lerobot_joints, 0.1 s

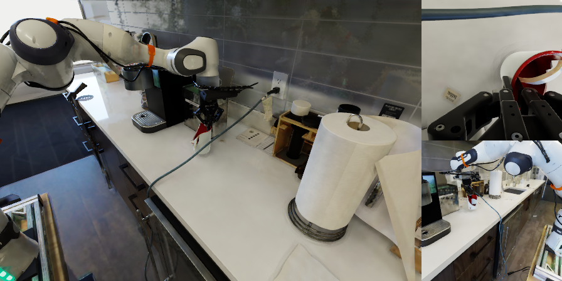R joints -142 -53 125 -72 33 104 -90, 715 9 312, -10 -16 -98, -97 25 5, 9. Camera 244 -578 749, 53 65 -55, 77 -63 0
{"j1.pos": -142.0, "j2.pos": -53.1, "j3.pos": 125.3, "j4.pos": -72.1, "j5.pos": 32.7, "j6.pos": 103.7, "j7.pos": -90.1, "grip.pos": 10}

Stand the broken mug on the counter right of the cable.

{"j1.pos": -139.5, "j2.pos": -49.0, "j3.pos": 122.8, "j4.pos": -74.0, "j5.pos": 31.5, "j6.pos": 100.2, "j7.pos": -90.2, "grip.pos": 0}
